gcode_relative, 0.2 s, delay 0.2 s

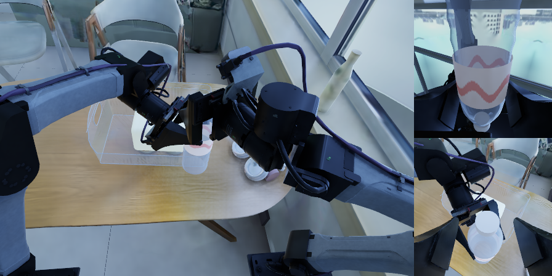R 236 -68 339, 87 49 -9, 49 -87 3, 86. L 232 -74 263, -47 -81 -35, 86 -50 -1, 63. Camera -127 2 679, 63 -16 -76, -10 -99 12

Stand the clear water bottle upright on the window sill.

T1 G91 G1 X0.0 Y0.0 Z0.0 A0.2 B-0.1 C-0.2 S86.9
T2 G91 G1 X0.0 Y0.0 Z0.0 A0.0 B0.0 C0.0 S22.5
